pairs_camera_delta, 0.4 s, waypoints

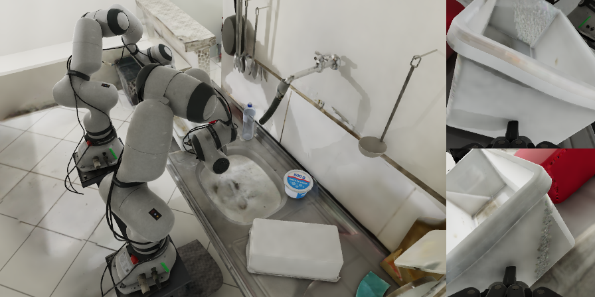R -134 -27 1412, -36 -27 89, 80 41 45, 0. L -276 -242 1620, 17 95 -28, -75 -6 -65, 0. Camera 1052, -1 -70 -71

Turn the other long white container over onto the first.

R: position x=+19 y=-26 z=-93 rotation rx=-7.7 ry=-8.5 rz=+19.0 grip=-1 | L: position x=+57 y=+27 z=-117 rotation rx=-8.5 ry=-19.1 rz=+7.1
